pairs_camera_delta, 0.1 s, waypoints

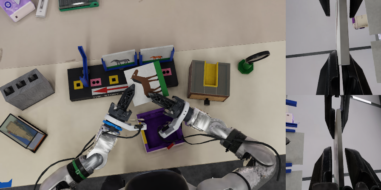R 22 1 812, -88 -45 -14, 14 3 -99, 18. L -30 -21 804, 45 -89 4, -15 -4 99, 5. Camera 958, 0 -28 -96

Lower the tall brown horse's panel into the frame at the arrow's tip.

R: position x=+0 y=+2 z=-1 rotation rx=+0.0 ry=-0.1 rz=+0.1 grip=+2 | L: rotation rx=+0.4 ry=+0.0 rz=+0.0 grip=-5
